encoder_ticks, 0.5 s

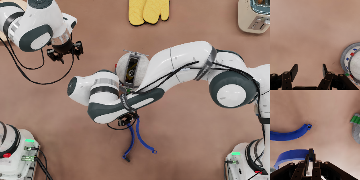R joints 47 53 43 -80 -32 81 11, 140 -5 100, -3 -61 -79, 100 -6 1, 13. L joints -42 -18 6 -148 5 131 -60, 345 287 223, 2 1 -100, 36 -93 0, 65. Camera -143 -27 1090, 38 3 -92, 6 -100 0
2581,2649,2534,1134,1681,2966,2169,13,1565,1848,2120,368,2102,3533,1365,65

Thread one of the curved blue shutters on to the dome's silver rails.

2565,2647,2546,1119,1685,2972,2172,0,1565,1848,2120,368,2102,3533,1365,65
